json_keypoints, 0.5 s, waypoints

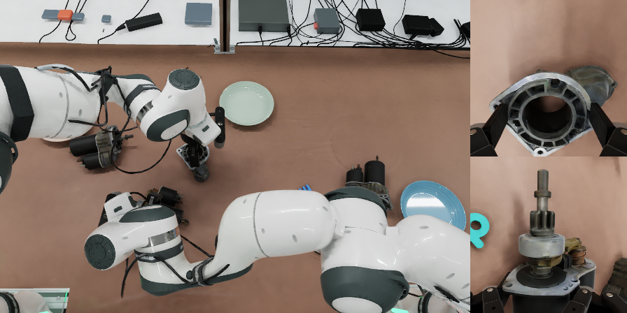R 287 202 28, 50 -9 -86, 81 -29 51, 69. L 477 89 48, -1 0 -100, -100 -3 1, 88. Camera -2 -4 951, 46 -3 -89, -1 -100 3
{"right": {"points": [226.9, 212.2, 130.6, 251.5, 214.8, 5.1, 323.4, 188.9, 49.9]}, "left": {"points": [478.3, 89.2, 168.3, 423.3, 87.3, 48.8, 531.0, 90.2, 47.7]}}

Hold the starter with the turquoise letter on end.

{"right": {"points": [227.8, 213.6, 132.3, 251.3, 217.5, 6.6, 324.0, 191.2, 50.9]}, "left": {"points": [474.3, 95.9, 169.1, 420.1, 95.2, 49.2, 527.8, 97.9, 48.9]}}
